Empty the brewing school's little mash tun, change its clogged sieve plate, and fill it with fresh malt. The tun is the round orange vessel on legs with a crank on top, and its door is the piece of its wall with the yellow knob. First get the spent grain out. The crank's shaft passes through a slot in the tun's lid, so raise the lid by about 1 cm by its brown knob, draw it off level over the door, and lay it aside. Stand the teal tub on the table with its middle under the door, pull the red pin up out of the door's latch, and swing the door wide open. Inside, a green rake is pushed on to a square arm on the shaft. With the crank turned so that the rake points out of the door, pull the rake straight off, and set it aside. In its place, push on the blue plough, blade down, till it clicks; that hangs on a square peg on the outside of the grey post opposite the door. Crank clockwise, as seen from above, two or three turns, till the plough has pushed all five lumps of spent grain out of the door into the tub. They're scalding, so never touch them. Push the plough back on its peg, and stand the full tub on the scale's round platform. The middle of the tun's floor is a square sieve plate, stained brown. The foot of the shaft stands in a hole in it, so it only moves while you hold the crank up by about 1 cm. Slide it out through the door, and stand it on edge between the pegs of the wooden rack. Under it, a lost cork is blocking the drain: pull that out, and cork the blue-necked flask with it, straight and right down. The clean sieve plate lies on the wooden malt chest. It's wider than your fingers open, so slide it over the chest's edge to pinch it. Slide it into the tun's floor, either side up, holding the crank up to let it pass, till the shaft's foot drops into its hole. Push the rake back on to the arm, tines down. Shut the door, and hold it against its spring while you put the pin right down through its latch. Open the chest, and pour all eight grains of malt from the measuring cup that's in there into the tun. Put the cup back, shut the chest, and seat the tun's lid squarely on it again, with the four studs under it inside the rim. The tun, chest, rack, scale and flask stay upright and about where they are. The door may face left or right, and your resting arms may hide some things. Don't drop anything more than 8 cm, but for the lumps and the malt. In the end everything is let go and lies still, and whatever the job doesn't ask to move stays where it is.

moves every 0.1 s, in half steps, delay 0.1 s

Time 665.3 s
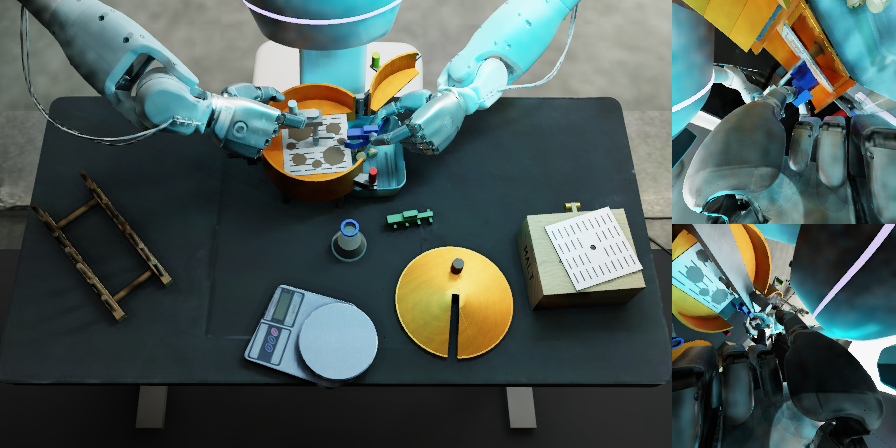C565 R477748414547562563438473573029e378697451 L512771419408539501497495400010e609716483

R499508474558542495500 L447434451469514449492
R501508476558542497500 L449440437463512445492
R499510474556542497500 L454450427463510445492
R499510472558542495500 L458460419461508445492
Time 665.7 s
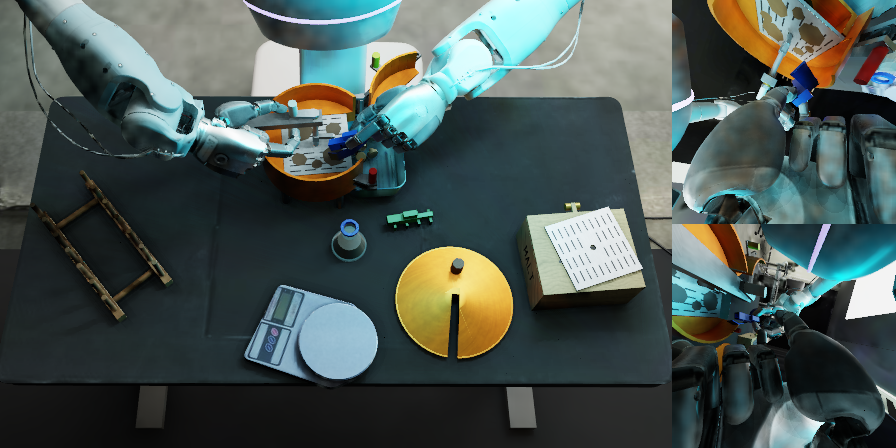C565 R477749408571530564461441571029e378700452 L501759406432573494481475405010e607714473

R499508472558542495500 L462470417461508445492
R499508472558542497500 L466478413461506443492
R501510474558542497500 L466480411461504443492
R501510474558542495500 L466482417463504447492
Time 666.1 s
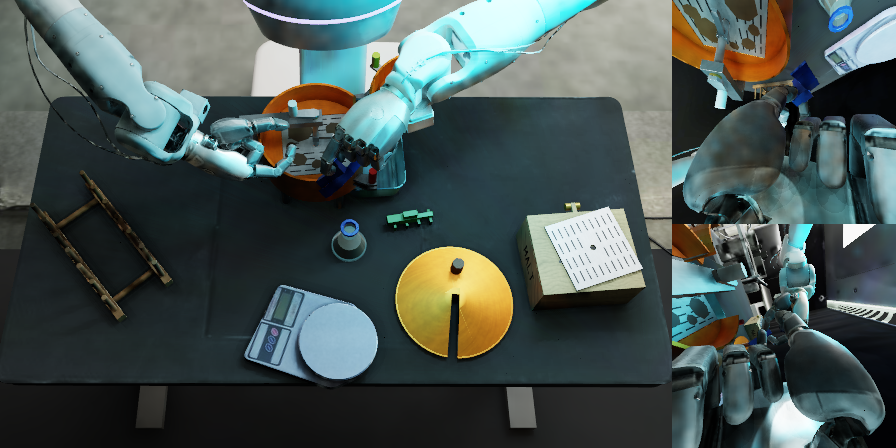C565 R478750402590502544479414547029e377701453 L494755387469591471462460416010e598715457

R499510472558540495500 L468484423465504451492
R499508472558540497500 L477488443475502463492
R501508472560540497500 L483492462483502476492
R501508472560538495500 L492496480492500488492
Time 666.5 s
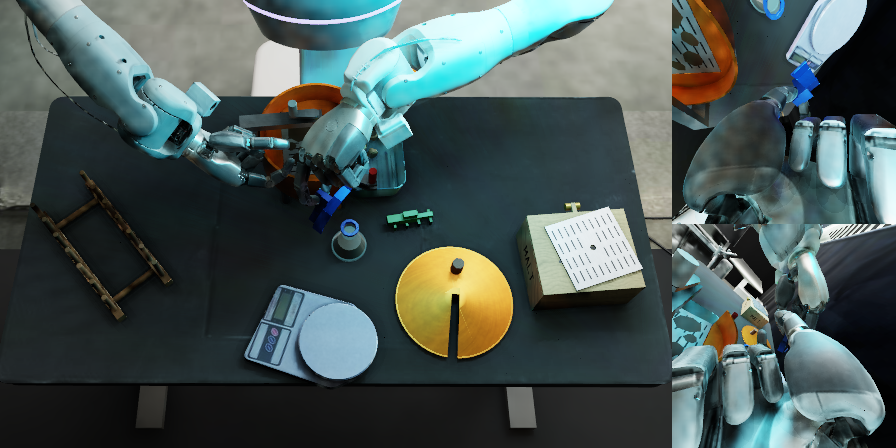C565 R478752395599486510485401509029e376702455 L489753374494588453448457426010e588714445

R501508474560538495500 L496498496
R501508474560538497500
R501508472560538497500e504488490
R503508474560538495500e508488486
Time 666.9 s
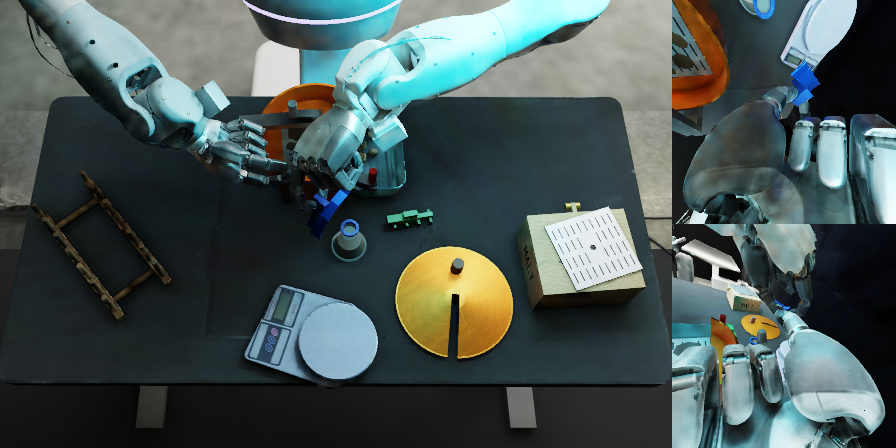C565 R478753389595487473479408467029e376702454 L488753374495588453448458426010e586714443

R503506474558536497500
R507506474560536497500
R511506472560536495500
R515506476558534497500
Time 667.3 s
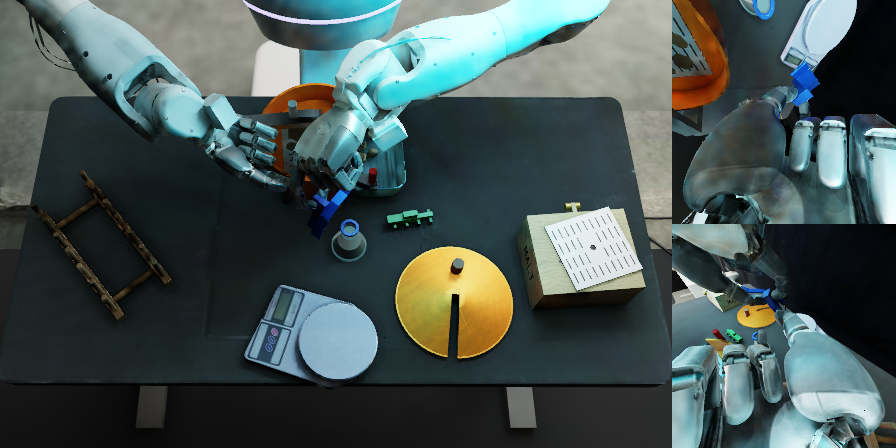C565 R479754382583504445462432437029e379701450 L488753373496588453448458426010e586714443

R519506476558532497500
R518504482542522497500
R514502488528514499500 Le502490496
R506502494514508500500 Le502490496
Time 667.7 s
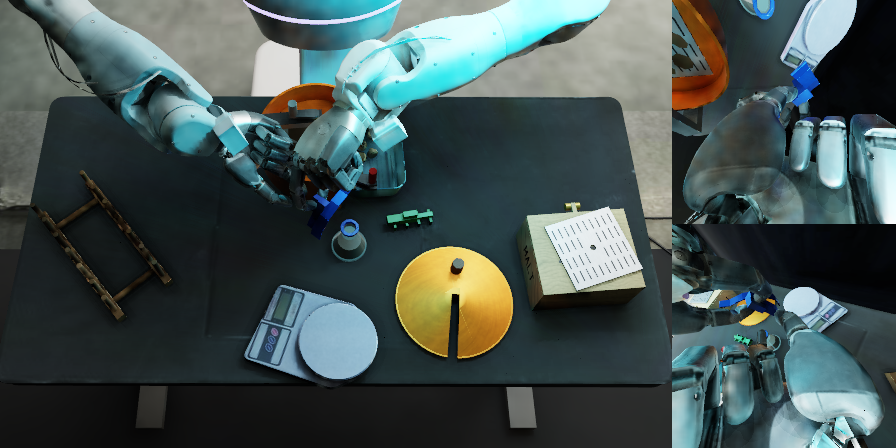C565 R483755378572524435447457427029e383701445 L488753373495588453448458426010e586713443

Re504488494
Re502488496
hold
hold
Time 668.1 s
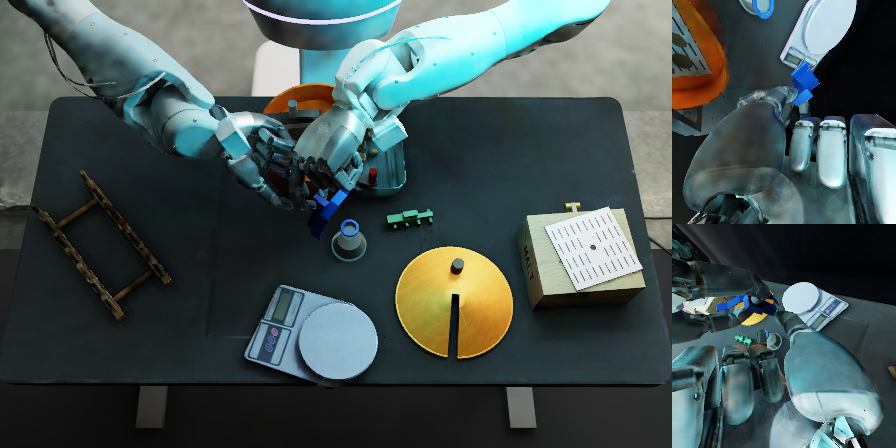C565 R483755378571525434447457427029e384700444 L488753373496588453448458426010e586713442

hold
hold
hold
R516506486
R531510473500500498500
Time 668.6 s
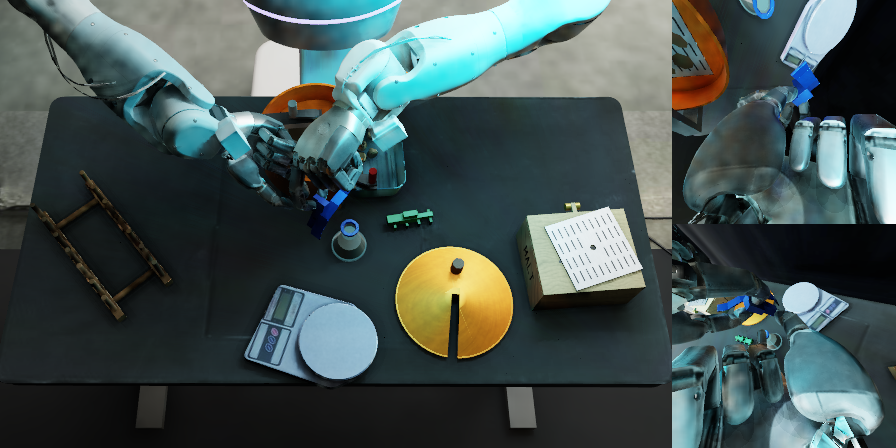C565 R484755376571525434447457427029e385701443 L488753373496588453448458426010e586712442

R535512471
R533512473498500496500
R518506486498500498469e520490482
R504502498500498500469e508480490
